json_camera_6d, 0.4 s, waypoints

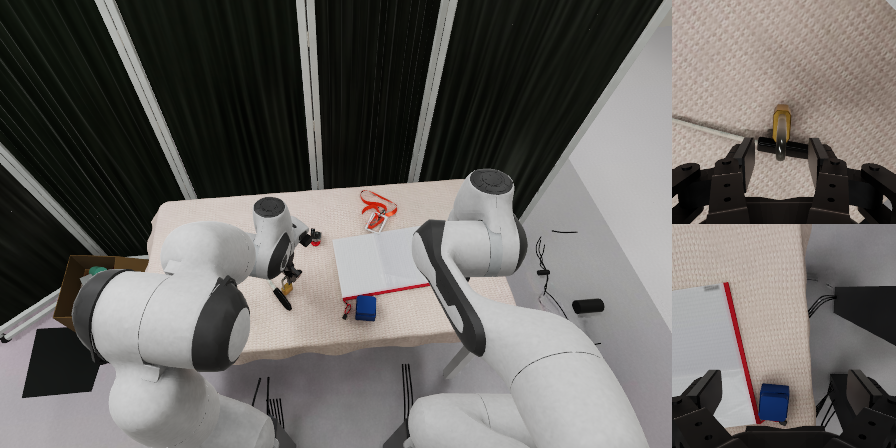R 265 108 943, 2 55 84, 0 84 -55, 85. L -149 144 1163, 0 56 83, 76 54 -36, 38. Camera 1156, 0 -56 -83
{"right": {"position": [0.265, 0.108, 0.943], "rotation": [1.000, -0.015, -0.015, 0.004, 0.835, -0.550], "gripper": 0.085}, "left": {"position": [-0.149, 0.144, 1.163], "rotation": [0.649, -0.630, 0.427, 0.761, 0.539, -0.361], "gripper": 0.038}}

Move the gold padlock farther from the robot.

{"right": {"position": [0.265, 0.108, 0.943], "rotation": [1.000, -0.015, -0.015, 0.004, 0.835, -0.550], "gripper": 0.085}, "left": {"position": [-0.151, 0.164, 1.192], "rotation": [0.664, -0.620, 0.418, 0.748, 0.546, -0.377], "gripper": 0.038}}
